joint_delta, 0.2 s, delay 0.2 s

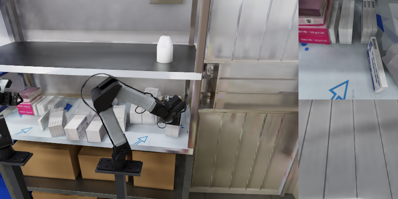R joints -63 74 41 -18 -42 -39, 242 -503 143, 81 -10 -58, -13 -99 -2, 68. L joints 43 28 42 -56 34 25, 189 325 230, 83 1 -55, 2 -100 2, 98. Camera -750 -506 783, 88 10 -47, 11 -99 0

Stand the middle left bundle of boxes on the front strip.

R501501508498502501460
